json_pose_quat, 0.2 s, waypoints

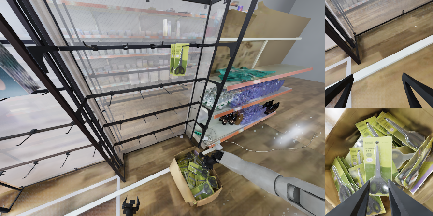R 470 -375 327, 12 41 -91, 79 -59 -16, 33. L 396 293 146, 93 -3 -37, -14 -95 -28, 89. Base. Head -9 35. Camera 158 51 1257, 80 -13 -58, -17 -99 -1
{"right": {"position": [0.470, -0.375, 0.327], "rotation": [0.162, -0.879, -0.425, -0.145], "gripper": 0.033}, "left": {"position": [0.396, 0.293, 0.146], "rotation": [0.078, -0.817, 0.139, -0.554], "gripper": 0.089}, "base": [0.000, 0.000, 0.000], "head": [-0.155, 0.616]}

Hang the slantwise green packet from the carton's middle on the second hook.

{"right": {"position": [0.470, -0.373, 0.324], "rotation": [0.160, -0.878, -0.428, -0.143], "gripper": 0.034}}
